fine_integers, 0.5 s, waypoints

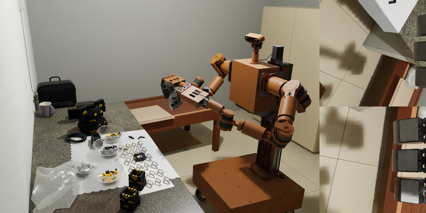R 489 -412 130, 3 6 -100, 64 76 7, 41, tips -134 -53 131, -139 -99 130, -118 -128 129, -95 -153 116. L 518 72 226, -23 -30 -93, 95 -28 -15, 78, tips -134 52 135, -170 140 128, -145 168 127, -119 192 115. Base. Head 0 24. Camera 1296 1674 868, -32 -88 -34, -94 34 0
48884,-41162,12958,10756,29430,1096,4082,-13435,-5294,13088,-13876,-9910,12991,-11776,-12838,12857,-9453,-15312,11567,51847,7207,22560,23678,18247,-5681,7766,-13363,5154,13485,-17017,13975,12760,-14502,16769,12678,-11869,19232,11520,0,0,0,-1,4273

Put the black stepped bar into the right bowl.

48886,-41154,12982,10753,29418,1100,3999,-13416,-5298,13092,-13838,-9880,12986,-11798,-12856,12855,-9407,-15270,11565,51855,7219,22578,23670,18261,-5654,7675,-13306,5113,13528,-17068,14017,12738,-14461,16732,12689,-11875,19237,11514,1899,1546,41,0,4271
